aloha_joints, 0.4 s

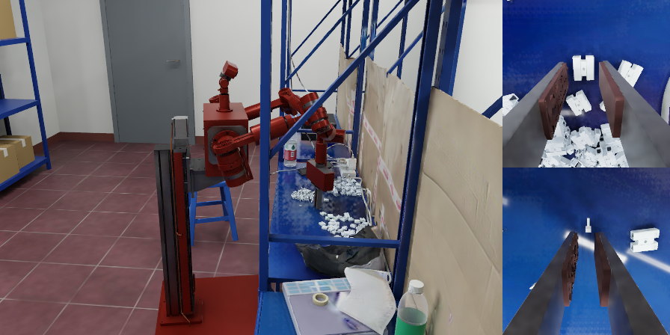R joints 17 96 -30 -70 120 68 53, 421 -132 23, -1 1 -100, 21 -98 -1, 13. L joints -20 95 24 -69 -119 75 125, 490 114 28, 0 -1 -100, 20 98 -1, 24. Torso joints 586. Base. Camera -23 -1786 804, 10 93 -34, 99 -10 0
[-0.345, 1.658, 0.414, -1.211, -2.069, 1.302, 2.186, 0.25, 0.299, 1.669, -0.527, -1.220, 2.087, 1.184, 0.918, 0.13, 0.586, 0.000, 0.000, 0.000]

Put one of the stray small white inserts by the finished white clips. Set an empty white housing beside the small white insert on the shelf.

[-0.322, 1.661, 0.429, -1.211, -2.054, 1.279, 2.185, 0.23, 0.280, 1.674, -0.536, -1.217, 2.077, 1.169, 0.921, 0.11, 0.586, 0.000, 0.000, 0.000]
